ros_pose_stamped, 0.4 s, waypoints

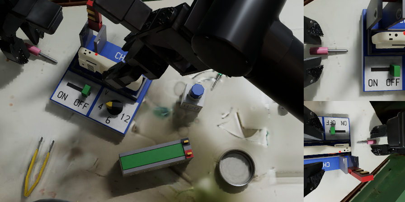R 456 3 123, 25 40 -88, 87 -50 2, 45. L 526 187 21, -7 -14 -99, -90 44 0, 25. Camera 139 7 857, 31 -8 -95, -2 -100 8
right_pose: {position: {x: 0.4562, y: 0.0029, z: 0.1230}, orientation: {x: -0.838, y: -0.488, z: -0.217, w: 0.113}}
right_gripper: {position: 0.0449}
left_pose: {position: {x: 0.5258, y: 0.1870, z: 0.0210}, orientation: {x: 0.526, y: -0.847, z: 0.043, w: 0.067}}
left_gripper: {position: 0.0251}

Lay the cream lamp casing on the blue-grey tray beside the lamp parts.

right_pose: {position: {x: 0.4590, y: 0.0130, z: 0.0876}, orientation: {x: -0.827, y: -0.519, z: -0.183, w: 0.113}}
left_pose: {position: {x: 0.5263, y: 0.1879, z: 0.0213}, orientation: {x: 0.526, y: -0.847, z: 0.044, w: 0.065}}
left_gripper: {position: 0.0260}
